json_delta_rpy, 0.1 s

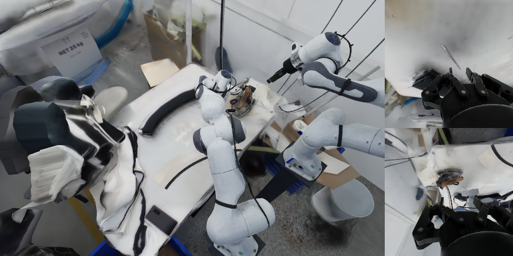R 347 -360 377, 46 1 -89, -2 100 0, 88. L 657 -168 51, 34 9 -94, -31 95 -1, 46. Camera 17 525 1139, 42 -38 -83, -67 -74 0

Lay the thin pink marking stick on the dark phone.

{"left": {"position": {"x": 0.9, "y": -1.2, "z": -2.5}, "rotation": {"roll": -0.3, "pitch": 0.1, "yaw": 0.1}}}
